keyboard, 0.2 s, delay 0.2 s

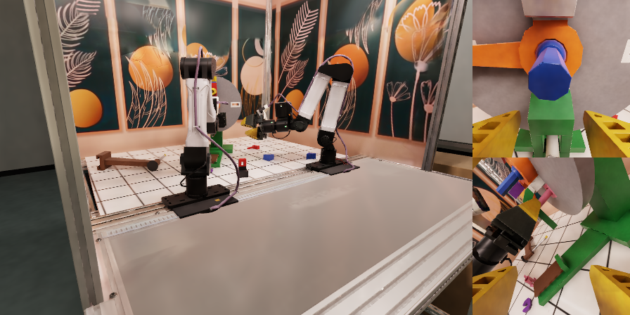R 42 181 1162, -95 12 29, 29 65 70, 69. L -102 138 1203, 1 -2 100, 100 -2 -1, 59. Camera 328, 0 26 96, 100 0 0

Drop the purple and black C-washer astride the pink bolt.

L> d2 f2 s23 k1
